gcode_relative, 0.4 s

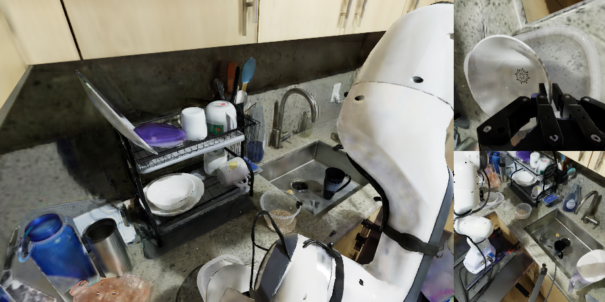R 331 412 220, 36 -23 -90, -77 48 -43, 15. Camera 214 589 803, 58 -63 -52, -75 -67 -2

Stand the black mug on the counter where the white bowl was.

G91 G1 X-7.1 Y4.0 Z22.8 A-0.2 B0.0 C0.0 S27.1
